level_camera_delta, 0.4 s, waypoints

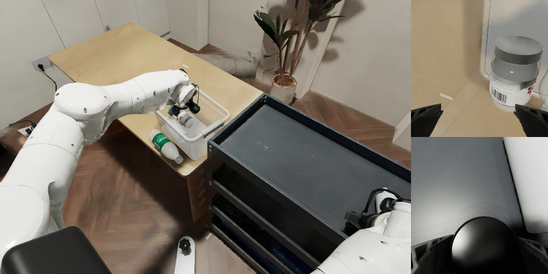R 445 721 255, 22 90 37, 87 -1 -49, 58. L -93 703 764, 0 82 57, -64 44 -63, 67. Camera 816, -1 77 64, 100 1 0

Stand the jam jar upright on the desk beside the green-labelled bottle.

R498505500499500501511 L498500501500500500499
